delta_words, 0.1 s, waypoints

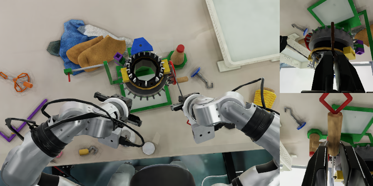R 121 740 174, -12 94 33, -94 0 -34, 14. L -29 686 165, 27 86 44, -93 10 37, 3. Camera 927, 0 96 26, 100 0 0

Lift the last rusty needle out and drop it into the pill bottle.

R right 1 down 1 near 2 tipnear 1 ccw 1 tipright 1 close 14 L left 7 down 20 near 20 tipnear 4 cw 2 close 3
